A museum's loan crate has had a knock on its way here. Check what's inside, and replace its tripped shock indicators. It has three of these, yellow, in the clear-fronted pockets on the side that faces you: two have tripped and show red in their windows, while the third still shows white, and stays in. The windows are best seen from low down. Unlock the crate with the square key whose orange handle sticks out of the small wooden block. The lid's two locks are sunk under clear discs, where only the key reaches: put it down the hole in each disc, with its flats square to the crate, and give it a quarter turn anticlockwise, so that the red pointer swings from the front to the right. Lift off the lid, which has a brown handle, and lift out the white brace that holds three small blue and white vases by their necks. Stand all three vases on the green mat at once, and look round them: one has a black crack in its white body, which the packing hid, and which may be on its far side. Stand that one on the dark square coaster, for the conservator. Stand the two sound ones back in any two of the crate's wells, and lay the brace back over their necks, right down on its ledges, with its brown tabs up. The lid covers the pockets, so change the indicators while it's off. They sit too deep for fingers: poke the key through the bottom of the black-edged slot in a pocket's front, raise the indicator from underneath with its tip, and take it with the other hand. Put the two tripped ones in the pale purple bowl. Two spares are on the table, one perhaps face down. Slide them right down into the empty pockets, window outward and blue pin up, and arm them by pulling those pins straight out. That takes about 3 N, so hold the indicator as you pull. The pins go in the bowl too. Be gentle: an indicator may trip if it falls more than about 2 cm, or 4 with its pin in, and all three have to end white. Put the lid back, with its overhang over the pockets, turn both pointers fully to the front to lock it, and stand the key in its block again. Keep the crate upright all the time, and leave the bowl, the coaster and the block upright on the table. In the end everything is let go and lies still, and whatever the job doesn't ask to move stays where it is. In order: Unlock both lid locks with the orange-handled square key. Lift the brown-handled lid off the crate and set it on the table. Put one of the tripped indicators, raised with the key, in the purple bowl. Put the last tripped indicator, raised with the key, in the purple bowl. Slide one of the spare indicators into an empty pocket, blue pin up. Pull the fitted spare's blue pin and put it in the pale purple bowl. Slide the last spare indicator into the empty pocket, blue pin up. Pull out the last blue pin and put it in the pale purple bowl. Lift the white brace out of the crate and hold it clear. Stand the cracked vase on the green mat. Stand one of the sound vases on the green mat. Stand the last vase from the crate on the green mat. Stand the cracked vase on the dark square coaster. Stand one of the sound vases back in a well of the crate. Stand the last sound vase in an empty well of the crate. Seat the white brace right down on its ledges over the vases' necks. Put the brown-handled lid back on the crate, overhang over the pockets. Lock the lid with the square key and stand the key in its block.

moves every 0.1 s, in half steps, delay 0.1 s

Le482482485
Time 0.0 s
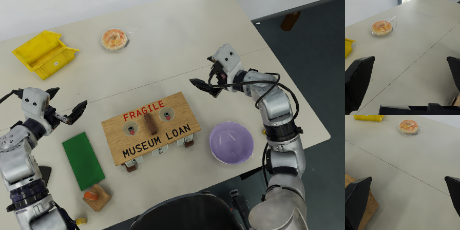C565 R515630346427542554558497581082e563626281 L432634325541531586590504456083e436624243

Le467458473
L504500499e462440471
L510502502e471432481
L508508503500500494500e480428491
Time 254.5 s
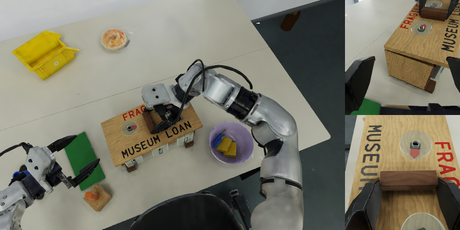C565 R481638307436568465459507591056e549606293 L448635289565529570573500432082e430621210

R488512509500500506490
R493516506502500513490
R497514501502500518490
R497514501502500518490
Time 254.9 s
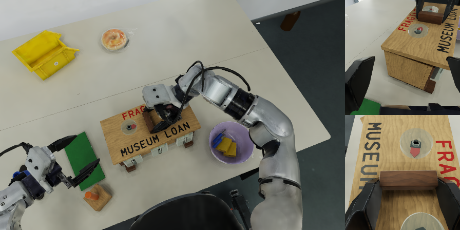C565 R480640308434566465459507591056e549608293 L448635289565529570573500432082e430621210

R497510501503500516490
R497508501501500515490
R500508500499500508490
R504504499
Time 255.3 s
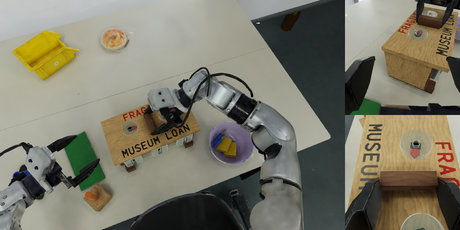C565 R480642308429561465458502591056e551612292 L448635289565529570573500432082e430621210

R504504499
R503504499
R503504499
R503504499
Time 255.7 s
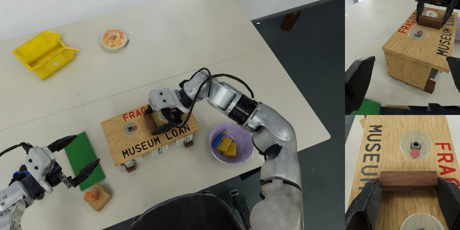C565 R480642308428560465457501590056e552612291 L448635289565529570573500432082e430621210

R503504499
R502504501
R502504501
R502504501
R502504501
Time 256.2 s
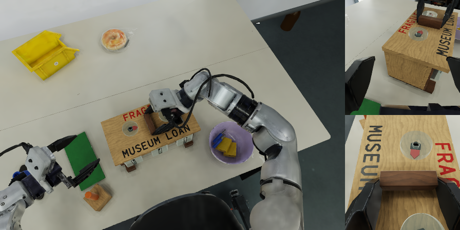C565 R480642308428559465457501590056e552612291 L448635289565529570573500432082e430621210

R502504501
hold
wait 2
R503504499500502500527 L499500496502496501462
R503502499500502500527 L499500491503492499462
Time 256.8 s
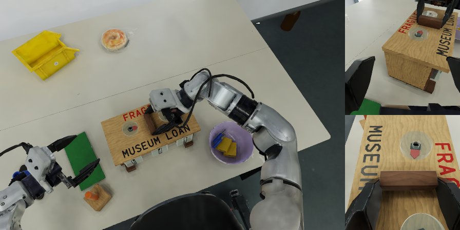C565 R480643308427559465458502591058e552613291 L448635289565529570573500432075e431621209

R501500498500500500522 L497496480509478499477
R498500495501496498505 L494492470515466499495
L493488455521452501500
L490480447526442503500
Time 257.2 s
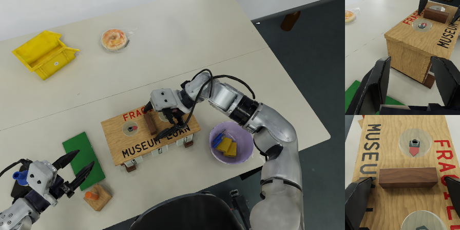C565 R481643308427559466459502591081e552613291 L446638283549527583586500449045e438623197

R502490501 L492490442528436504500
R506484502501498503500 L494502440530434507500
R518466509 L507532441526436505500
R530450517502502505500 L518556440521438501500
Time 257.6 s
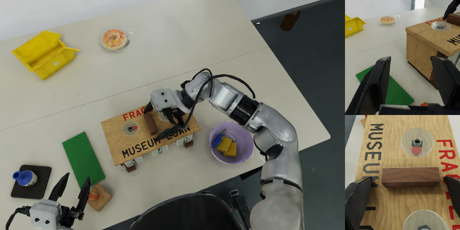C565 R482642308428560465458503591081e553612291 L443640273514514598599504486045e455628182

R552442527501512515500 L527566448518448498500
R570444530498520523500 L534568455516456497500
R595452537496534535500 L533552469511472498500
R608458542497542544500 L530536481508482496500
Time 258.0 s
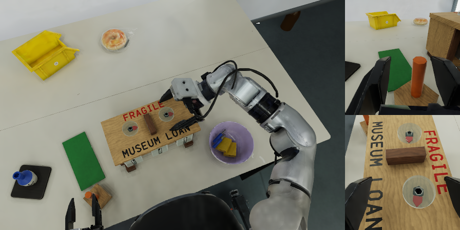C565 R494636313421555471467502594081e562610288 L444651263478504598598503521045e480632179

R606458543500542547500 L522516493503494497500
R593454543504540548500 L516508497
R567458537506530536500 L515502499
R548464531506522525500 L515502499
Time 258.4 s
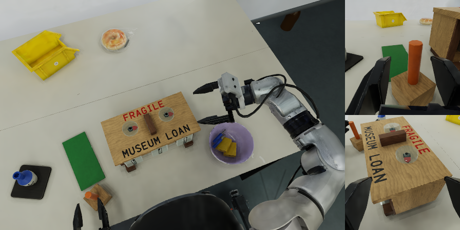C565 R512634319407534491491503600081e575612278 L445654261473502596596503527045e485633180

R525470520505512515500 L513502500
R515482512504508508500e505506493 L513502500
R506488507503504503500e501506496 L508500501
R507492505 L506498500
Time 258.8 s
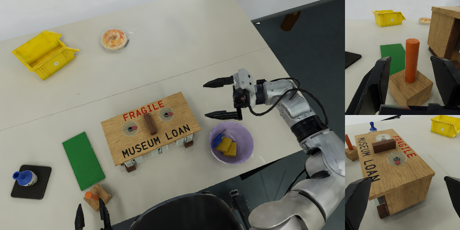C565 R516630322403526498498501600081e577612275 L446655261473503596596502527045e485632180

R506496502 L504496501
R504496501
R503496503
hold
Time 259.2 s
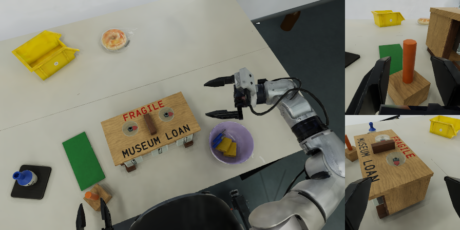C565 R517630322403526499499501600081e577613275 L447654261474502596596502526045e486632180

hold
hold
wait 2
L499504504
L497506509
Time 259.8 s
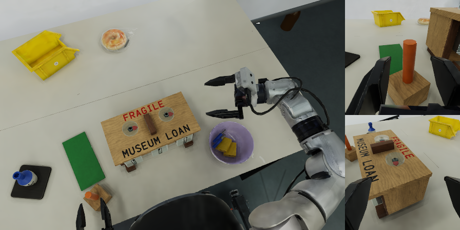C565 R517630322403526499499500600081e577613275 L447654261474502596596502526045e486632180

L493512519
L491516524
L490516528
L490514526
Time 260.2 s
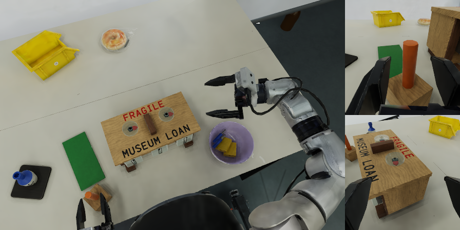C565 R517630322403526499499500600081e577613275 L446656266474502596596501526045e484635182

L493510519
L494508511
L496504505
L497502503
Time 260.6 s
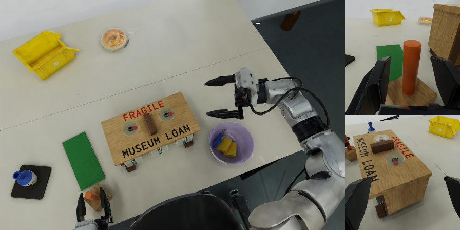C565 R517630322403526499499500600081e577613275 L445657268474502596596501526045e483638184

hold
hold
L499500504502502501460
L499500502502502501460
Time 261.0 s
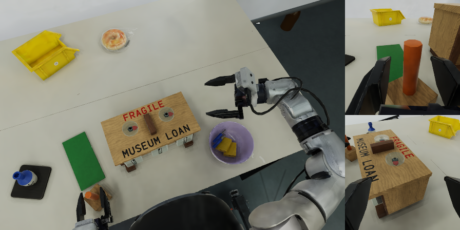C565 R517630322403526499499500600081e577613275 L445657268474503596596501526029e483638184

L500500500502500501471
L500498500502500501486
L500498500502500501486
L500498500500500500486
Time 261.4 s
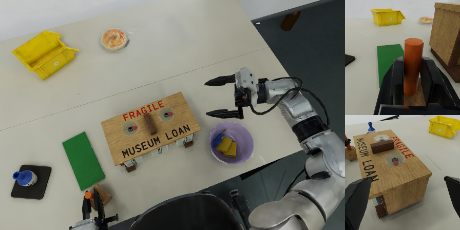C565 R517630322403526499499500600081e577613275 L445658268473502596596502527015e483638185

L500496500
L500492500
L500486500
L500480500
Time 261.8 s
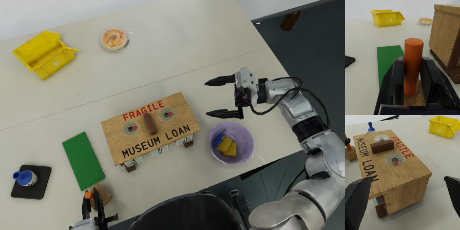C565 R517630322403526499499500600081e577613275 L445656268474502596596502526015e483638184

L500468500
L498458499
L498454499
L500454500
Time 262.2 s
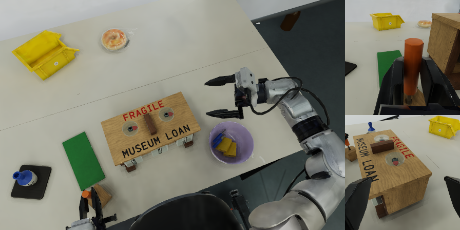C565 R517630322403526499499500600081e577613275 L445651268474502597597502526015e482636183

L500466500
L500476500
L498490499
L498496499
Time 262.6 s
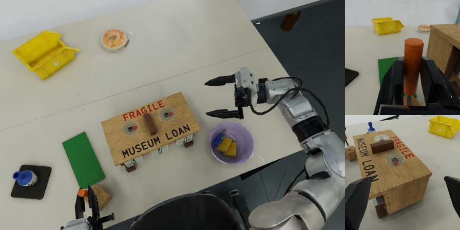C565 R517630322403526499499500600081e577613275 L445645268474502597597502526015e482635181

hold
hold
hold
L498492506501506498490
L495484513501510496490
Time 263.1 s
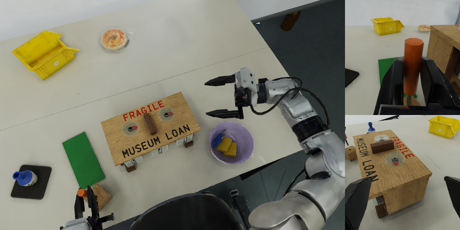C565 R517630322403526499499500600081e577613275 L445645268474502597597502526015e480635181

L492462529505522493490
L487446542508532490490
L481428557507544486490
L478420565507550481490e355500558
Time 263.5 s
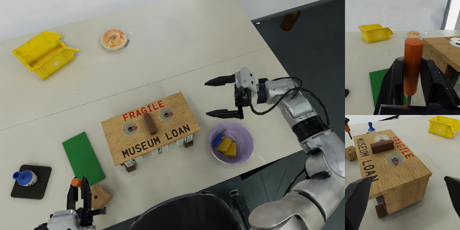C565 R517630322403526499499500600081e577613275 L444637275490499600600498510015e469637185

L490424575503544474490e362490575
L498436580497534467490
L521452593487522459490
L539466602480514456490
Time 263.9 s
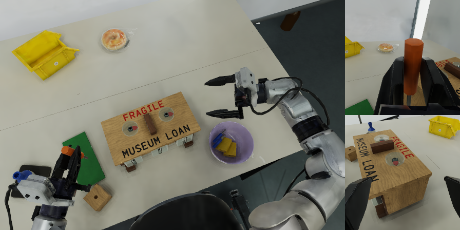C565 R517630322403526499499500600081e577613275 L446620292519494598597483481015e444637203

L558480609472510454490
L564488611470508455490
L569496602473502464490
L573502593475498476490
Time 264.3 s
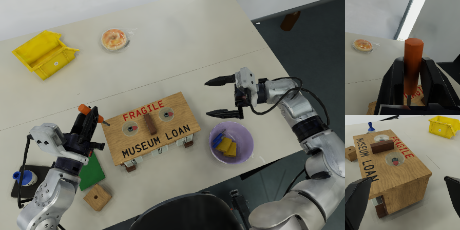C565 R517630322403526499499500600081e577613275 L457615309524500597589459478015e438636225

L582508566484484503490
L587508547492474523490
L597510521504462548490
L602508507509458563490
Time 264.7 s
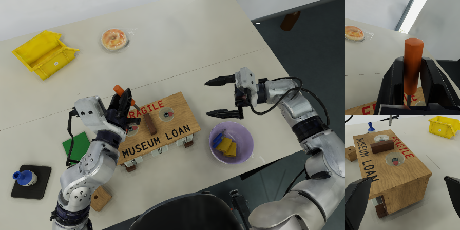C565 R517630322403526499499500600081e577613275 L474618320516511598591459490015e446636243

L592510500513458564490
L579512499512462560490
L552518502509472546490
L533514504507480532490
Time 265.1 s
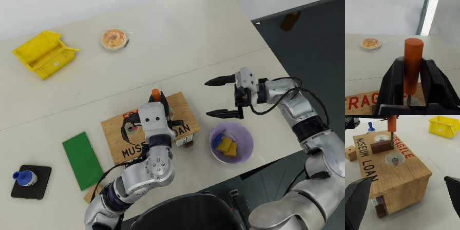C565 R517630322403526499499500600081e577613275 L490622320492508599599492509015e460638252

L511506504506488517490e530508500
L505496504506494507490e523510496
L496492505505496504490
L495486507505496504490
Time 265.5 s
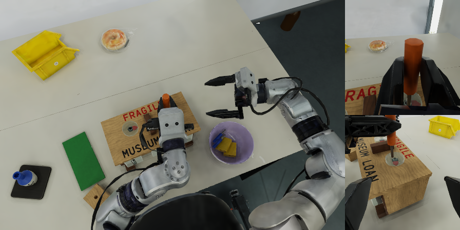C565 R517630322403526499499500600081e577613275 L492625320485506599599502515015e465639253

L498486506506498502490
L498486506
L499486504
L499486504
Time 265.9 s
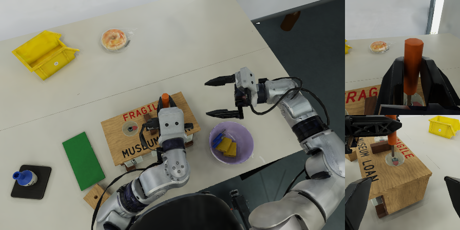C565 R517630322403526499499500600081e577613275 L492625320485506599599503515015e466640252

L499488504
L499490504
L501494503
hold
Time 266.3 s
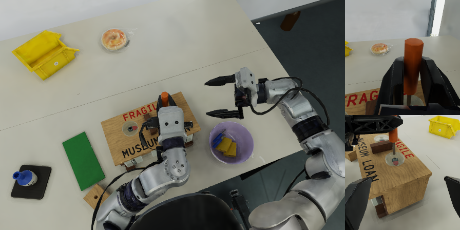C565 R517630322403526499499500600081e577613275 L492624320484504599599503516015e466639253

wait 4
L500502500
L501504498
L501508498501500498490
L501512498
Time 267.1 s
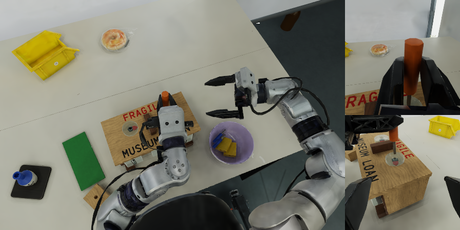C565 R517630322403526499499500600081e577613275 L492624320484503599599502516015e466640253

L498516499e508514484
L498516499e508514484
L496514499
L496512499
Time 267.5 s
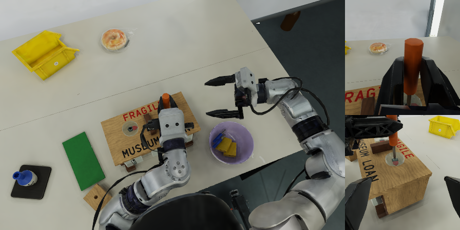C565 R517630322403526499499500600081e577613275 L493625320484503599599501516015e467641251

L498514499
L500518500
L498520499
L498518499
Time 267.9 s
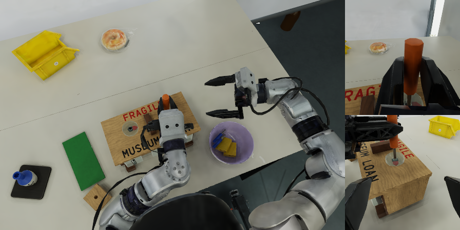C565 R517630322403526499499500600081e577613275 L493627320484503599599501516015e467642250

L498514499
L498512499
L498510499
L499508497
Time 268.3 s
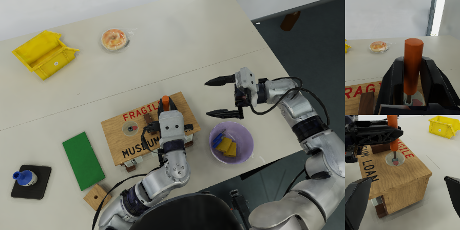C565 R517630322403526499499500600081e577613275 L492628321484503599599501516015e467642249

L499506497
L499506497
L500504500
hold
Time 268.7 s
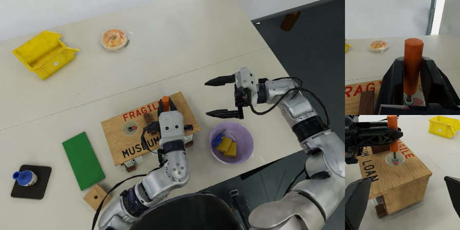C565 R517630322403526499499500600081e577613275 L492629320484503599599501516015e466642249

hold
L500502500500504500490
L500502500500508500490
L503500499500520500490
L504498499501530498490
L506498500501540498490
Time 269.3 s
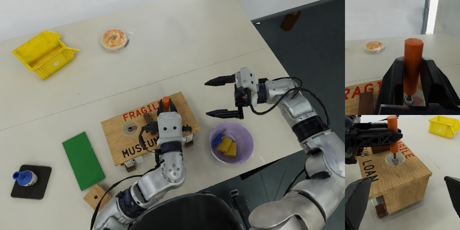C565 R517630322403526499499500600081e577613275 L493630320492503600600502508015e463642248

L506498500499544497490
L508498501499548497490
L506498500499548497490
L506498500499548497490
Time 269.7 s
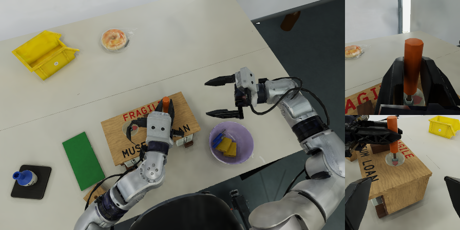C565 R517630322403526499499500600081e577613275 L494630321520503598598502480015e453640245

L506498500499548497490
L504498499499548497490
L504498499499548497490
L504498499497548497490
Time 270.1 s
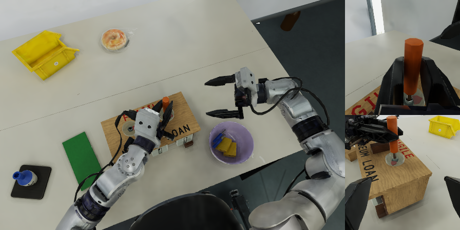C565 R517630322403526499499500600081e577613275 L496630320551503586586502449015e444635243

L504498499497548497490
L503500499497548497490
L503500497499548497490
L501500496498548499490
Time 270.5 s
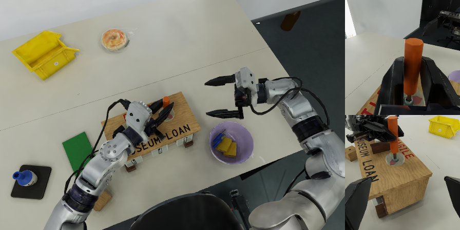C565 R517630322403526499499500600081e577613275 L498630320574503568568501426015e442631245

L499500496498548499490
L499500496496548499490
L499500496496548499490
L497500497498544499490
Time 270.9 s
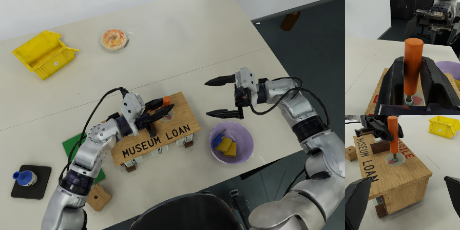C565 R517630322403526499499500600081e577613275 L498630318589503546546501411015e443628249

L495500496499540497490
L496500499499528497490
L496498499498518499490
L498498499498508499490
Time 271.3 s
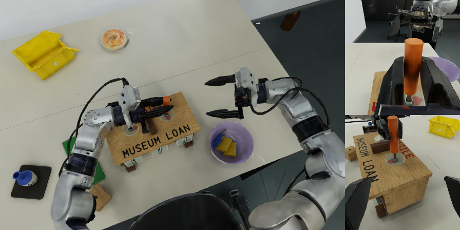C565 R517630322403526499499500600081e577613275 L499629317597502524524500403015e447624256

hold
L497496501498496499490
L497496501498492499490
L499494504498482499490
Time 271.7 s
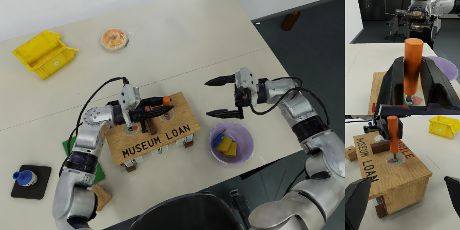C565 R517630322403526499499500600081e577613275 L499629317597502524524500403015e448624256

L497492503499476497490
L497482503499482497490
L497470503499490497490
L497452503
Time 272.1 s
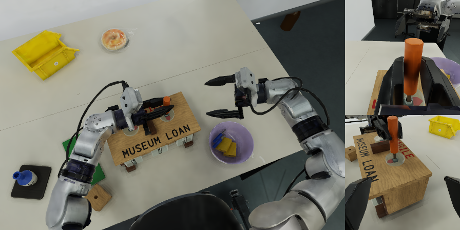C565 R517630322403526499499500600081e577613275 L499630318594504535535500406015e445625253

L497434501
L497434501
L497446503
L494462504
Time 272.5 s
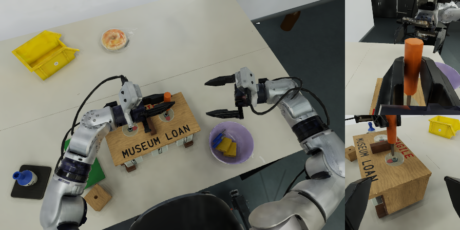C565 R517630322403526499499500600081e577613275 L499623317594505534534498406015e443622253

L492470504503496497490
L494476504503496497490
L494476504506498496490
L494476504506498496490
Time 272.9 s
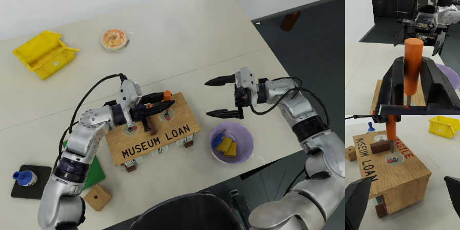C565 R517630322403526499499500600081e577613275 L499622317594505535535498406015e443622254

L494476504506498496490
L494482504
L497488503
L497494501
